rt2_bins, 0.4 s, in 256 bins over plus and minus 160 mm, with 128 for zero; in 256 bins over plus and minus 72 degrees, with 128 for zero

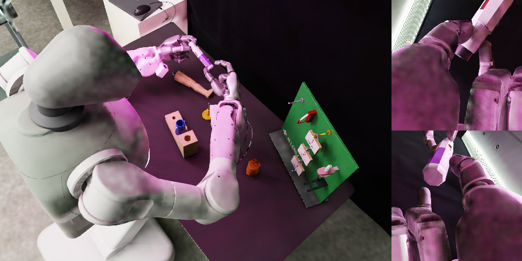R 539 45 262, -5 100 -2, -99 -4 9, 41, tips -51 -71 200, -48 -123 200, -26 -78 97, -6 -81 91, 13 -87 80. L 536 154 290, 16 -89 43, 97 7 -22, 15, tips -47 86 190, -48 112 192, -28 80 95, -8 83 91, 11 89 81. Camera -20 -527 1156, 33 39 -86, 77 -64 0

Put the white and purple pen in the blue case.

0 128 133 129 127 130 129 145 128 128 128 128 128 128 128 128 128 128 128 128 128 128 128 128 128 128 128 128 128 255 128 128 128 128 128 128 128 128 128 128 128 128 128 128 128
